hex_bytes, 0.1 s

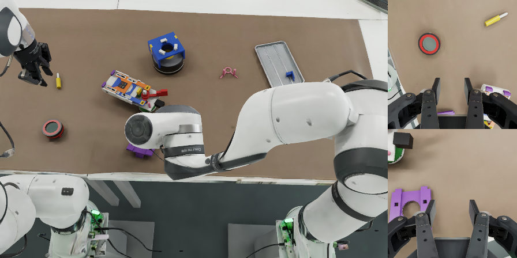R -65 917 429, 14 91 39, 93 1 -36, 52. L -452 786 563, 1 100 -2, 21 2 98, 39. Camera 1031, 2 90 44, 100 -2 0

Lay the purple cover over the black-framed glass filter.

7C17C180F7FC80D7DA6578008008008008008008F1
